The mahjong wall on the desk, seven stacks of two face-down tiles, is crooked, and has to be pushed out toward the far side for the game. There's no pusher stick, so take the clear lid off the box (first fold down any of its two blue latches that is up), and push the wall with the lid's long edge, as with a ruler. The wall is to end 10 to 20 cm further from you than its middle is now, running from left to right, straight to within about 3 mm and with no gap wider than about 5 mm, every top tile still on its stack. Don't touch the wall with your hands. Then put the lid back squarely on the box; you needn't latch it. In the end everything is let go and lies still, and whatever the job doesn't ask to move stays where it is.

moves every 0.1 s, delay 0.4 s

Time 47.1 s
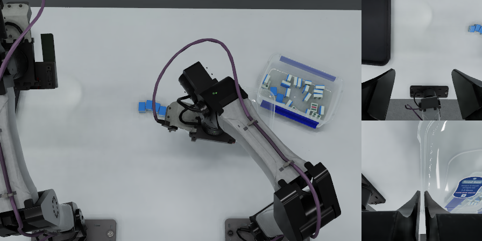C571 R523771330500600502513498599006 L424724351498588547600501503087

R474495485500501499494
R469493486500501500494
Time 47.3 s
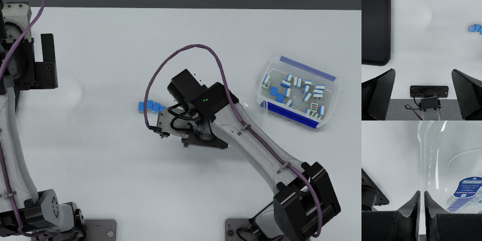C571 R520771328500600502514498599006 L424724351498588547600501503087

R461492483501499501494
R470492486
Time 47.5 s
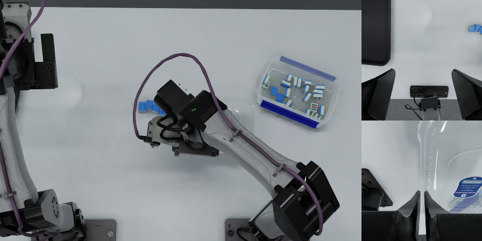C571 R514772323501600501508499600006 L424724351498588547600501503087

R471494486500501501494
R467496485500501501494
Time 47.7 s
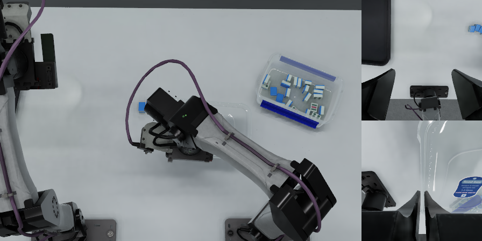C571 R511772322501600501509499600006 L424724351498588547600501503087

R459497482500499501494
R468497484
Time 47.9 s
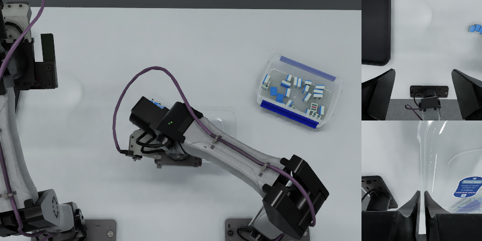C571 R505772318502600501503499600006 L424724351498588547600501503087

R474507488500501502494
R478518489501502503494
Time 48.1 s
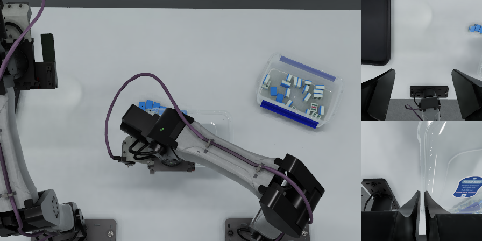C571 R502773317502600500504500600006 L424724351498588547600501503087

R474528489501501503494
R479536489501501503494
